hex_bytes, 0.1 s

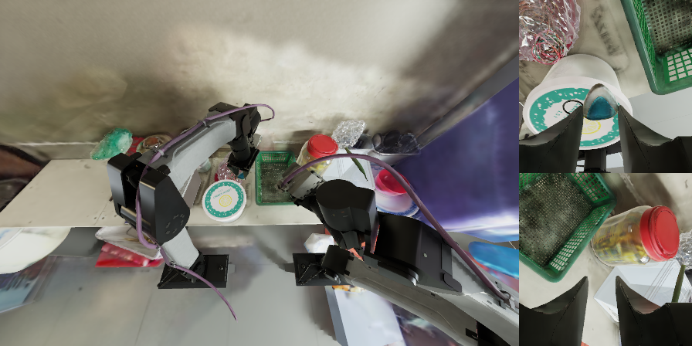R 149 373 204, -21 44 87, 61 -64 47, 27. L -64 470 301, 6 99 11, 92 -1 -38, 33. Camera 626, 1 84 55, 100 -1 0

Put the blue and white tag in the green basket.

7DD8887FA8017788B2B2884D8A583680F8007BFC53
